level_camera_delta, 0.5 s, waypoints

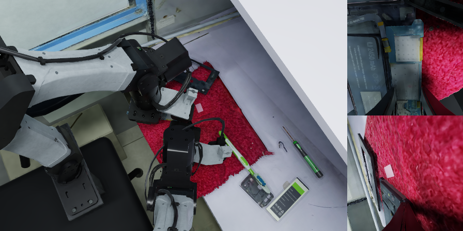R 28 778 267, 15 56 81, -11 83 -55, 0. L -52 767 293, 7 100 3, -18 4 -98, 25. Camera 803, 0 94 35, 100 0 0

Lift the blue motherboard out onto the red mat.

R501504497497500500500 L503487502501500498475
